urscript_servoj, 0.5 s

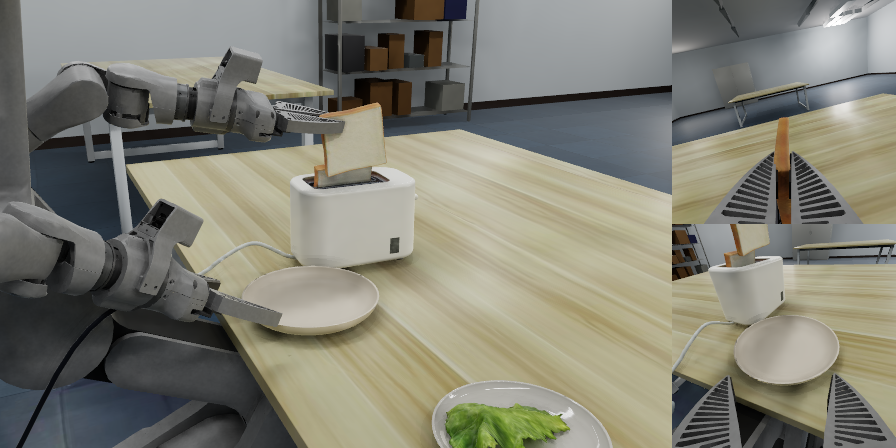R joints -154 -40 -9 -149 16 -14 -14, 271 -83 65, 77 37 -52, 40 -92 -7, 119. L joints 120 -5 27 -154 38 41 -9, 500 95 271, 97 -11 -20, -15 -97 -21, 15. Camera 37 -877 483, 41 85 -34, 90 -43 0
servoj([-2.6954, -0.6964, -0.1529, -2.5977, 0.2782, -0.2393, -0.2504]) # right
rq_move(3) # right
servoj([2.0920, -0.0853, 0.4658, -2.6815, 0.6581, 0.7230, -0.1493]) # left
rq_move(223) # left

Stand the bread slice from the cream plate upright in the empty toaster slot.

servoj([-2.6985, -0.7451, -0.1704, -2.5763, 0.2251, -0.2231, -0.2813]) # right
servoj([2.0734, -0.1029, 0.5019, -2.6838, 0.6633, 0.7944, -0.0796]) # left
rq_move(227) # left
